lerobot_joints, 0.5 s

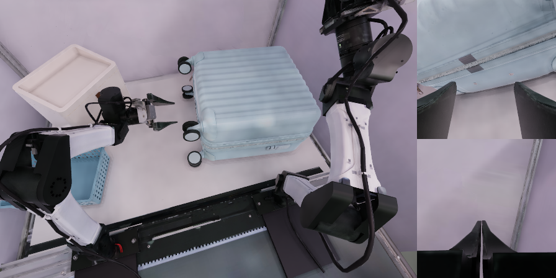R joints -32 55 58 41 -28 11, 292 -389 541, 78 6 62, -6 -98 18, 0. L joints -21 106 57 35 71 44, 356 6 179, -4 -100 -7, -85 7 -53, 62. Camera -116 3 720, 51 -15 -85, -27 -96 0
{"right_j1.pos": -32.3, "right_j2.pos": 55.5, "right_j3.pos": 58.1, "right_j4.pos": 41.4, "right_j5.pos": -28.2, "right_j6.pos": 11.2, "right_grip.pos": 0, "left_j1.pos": -20.5, "left_j2.pos": 105.6, "left_j3.pos": 56.8, "left_j4.pos": 35.5, "left_j5.pos": 70.7, "left_j6.pos": 43.7, "left_grip.pos": 73}

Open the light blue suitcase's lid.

{"right_j1.pos": -33.3, "right_j2.pos": 55.3, "right_j3.pos": 56.2, "right_j4.pos": 40.7, "right_j5.pos": -28.9, "right_j6.pos": 12.0, "right_grip.pos": 0, "left_j1.pos": -26.4, "left_j2.pos": 82.2, "left_j3.pos": 40.6, "left_j4.pos": 29.8, "left_j5.pos": 64.1, "left_j6.pos": 8.6, "left_grip.pos": 99}
